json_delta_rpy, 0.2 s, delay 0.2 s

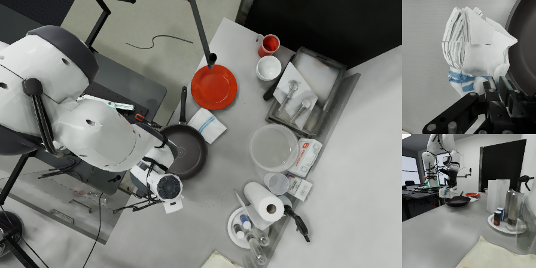R 417 -138 195, -5 -29 -95, 1 96 -30, 12. Camera 454 127 1080, -2 3 -100, 89 46 0

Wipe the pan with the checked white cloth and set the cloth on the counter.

{"arm": {"position": {"x": -6.9, "y": 18.6, "z": -3.0}, "rotation": {"roll": 0.4, "pitch": 0.0, "yaw": 0.1}, "grip": 0.00}}
